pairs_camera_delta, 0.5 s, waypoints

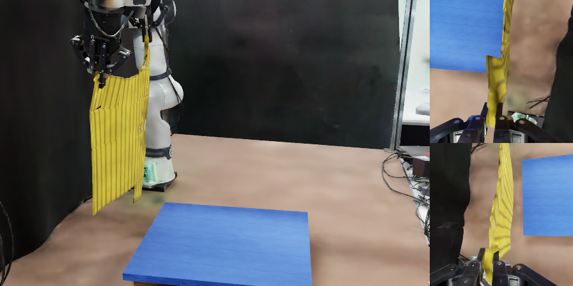R -252 -136 1020, -20 82 54, 96 28 -8, 13. L -188 -296 1312, 2 94 34, -100 -1 9, 12. Camera 765, 0 -95 -31

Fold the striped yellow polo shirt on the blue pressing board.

R: position x=+11 y=-8 z=-5 rotation rx=-2.3 ry=-1.6 rz=+0.7 grip=-13 | L: position x=-2 y=-5 z=+1 rotation rx=+2.3 ry=+3.6 rz=+1.2 grip=-12
